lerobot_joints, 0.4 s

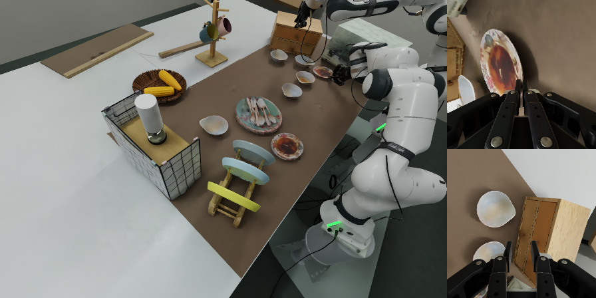R joints 20 23 -5 -81 -31 115 -15, 733 -260 259, 38 -41 -83, 57 -61 56, 30. L joints -57 50 -13 -75 70 144 3, 428 -362 27, 63 -31 -71, -64 31 -70, 5. Camera 263 988 723, 31 -50 -81, -74 -66 11
{"right_j1.pos": 20.2, "right_j2.pos": 23.4, "right_j3.pos": -4.6, "right_j4.pos": -81.2, "right_j5.pos": -31.4, "right_j6.pos": 115.2, "right_j7.pos": -15.1, "right_grip.pos": 34, "left_j1.pos": -57.5, "left_j2.pos": 50.3, "left_j3.pos": -12.7, "left_j4.pos": -75.3, "left_j5.pos": 69.6, "left_j6.pos": 144.4, "left_j7.pos": 3.1, "left_grip.pos": 6}

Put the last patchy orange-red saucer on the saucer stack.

{"right_j1.pos": 20.2, "right_j2.pos": 23.4, "right_j3.pos": -4.6, "right_j4.pos": -81.2, "right_j5.pos": -31.4, "right_j6.pos": 115.2, "right_j7.pos": -15.1, "right_grip.pos": 34, "left_j1.pos": -64.3, "left_j2.pos": 37.2, "left_j3.pos": -4.7, "left_j4.pos": -88.4, "left_j5.pos": 84.9, "left_j6.pos": 142.9, "left_j7.pos": -17.1, "left_grip.pos": 0}
